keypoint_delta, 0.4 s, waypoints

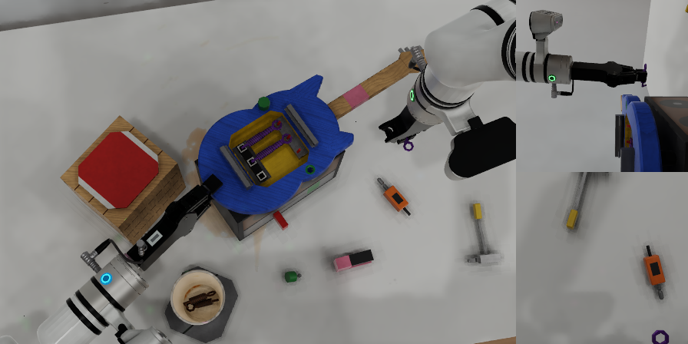R 200 921 331, -2 100 7, -93 1 -38, 8. L -59 886 244, 70 0 72, 0 100 0, 18. Camera 1037, 0 96 29, 100 0 0

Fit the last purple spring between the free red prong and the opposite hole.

R452420497470501494503500480 L500500500500482500500518499
